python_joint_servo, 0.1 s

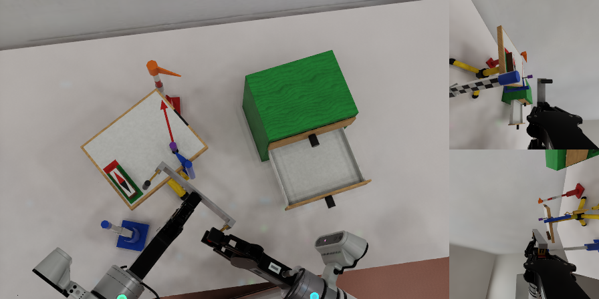R joints -6 111 15 62 24 71 -92, 225 18 238, 64 73 24, 0 31 -95, 24. L joints 9 -84 146 112 -43 14 -58, 284 39 245, 65 -72 -24, -1 -32 95, 12. Camera 171 13 935, 25 -6 -97, -23 -97 0
right.servo_j([-0.110, 1.930, 0.266, 1.076, 0.418, 1.237, -1.605])
right.gripper.move(0.024)
left.servo_j([0.165, -1.472, 2.548, 1.957, -0.747, 0.236, -1.012])
left.gripper.move(0.012)

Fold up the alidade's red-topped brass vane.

right.servo_j([-0.109, 1.920, 0.232, 1.068, 0.445, 1.264, -1.625])
right.gripper.move(0.000)
left.gripper.move(0.000)
